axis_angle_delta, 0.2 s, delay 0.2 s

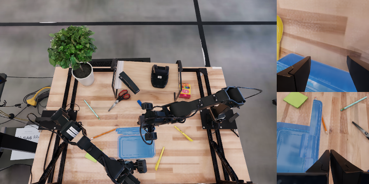R -72 -2 206, 5 65 -76, 98 10 15, 0. L -253 16 34, 24 -45 -86, -1 89 -46, 45. Camera -291 14 1051, 42 -1 -91, -1 -100 1

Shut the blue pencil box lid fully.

right position: 0.9 0.3 -0.8; rotation: -0.21 0.97 -0.11 10.5
left position: 0.5 0.0 -0.6; rotation: -0.68 0.00 -0.74 0.8; gripper: 4.5
